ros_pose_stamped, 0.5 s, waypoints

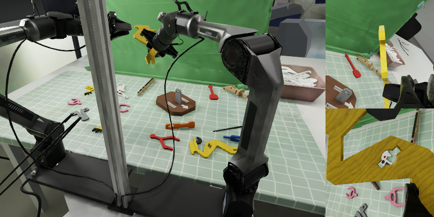R 348 55 291, 59 54 -60, 18 -81 -55, 27. L 311 144 376, 77 -62 -13, -40 -63 66, 22. Camera -390 -207 531, 81 25 -54, 29 -96 0
right_pose: {position: {x: 0.3475, y: 0.0554, z: 0.2913}, orientation: {x: -0.895, y: 0.011, z: -0.325, w: 0.306}}
right_gripper: {position: 0.0268}
left_pose: {position: {x: 0.3106, y: 0.1440, z: 0.3763}, orientation: {x: 0.753, y: 0.019, z: 0.501, w: 0.427}}
left_gripper: {position: 0.0219}

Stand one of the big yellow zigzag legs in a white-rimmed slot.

right_pose: {position: {x: 0.3369, y: 0.0626, z: 0.3273}, orientation: {x: -0.873, y: -0.005, z: -0.349, w: 0.339}}
right_gripper: {position: 0.0000}
left_pose: {position: {x: 0.3106, y: 0.1440, z: 0.3775}, orientation: {x: 0.754, y: 0.022, z: 0.501, w: 0.425}}
left_gripper: {position: 0.0222}
